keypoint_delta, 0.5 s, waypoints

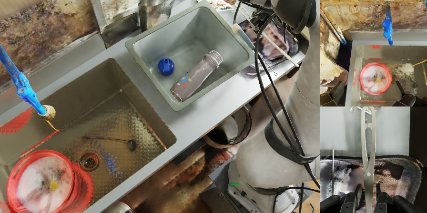R 367 904 637, 0 100 0, 82 0 57, 30. L -401 550 36, -31 87 40, 79 0 61, 89. Camera 947, 0 94 34, 100 0 0

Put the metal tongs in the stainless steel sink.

R500500500525500517476500483
